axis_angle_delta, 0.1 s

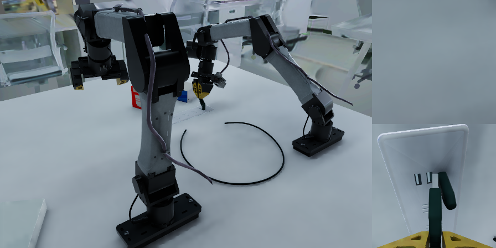R 433 -152 61, -17 34 -93, -98 1 18, 7. L 365 274 234, 56 -15 -82, -27 -96 0, 94. Camera -492 598 589, 71 -52 -48, -59 -81 0

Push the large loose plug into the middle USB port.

right position: -0.2 0.2 -0.9; rotation: 0.00 0.90 0.43 1.2; gripper: 0.0
left position: 0.0 0.0 0.0; gripper: 9.4
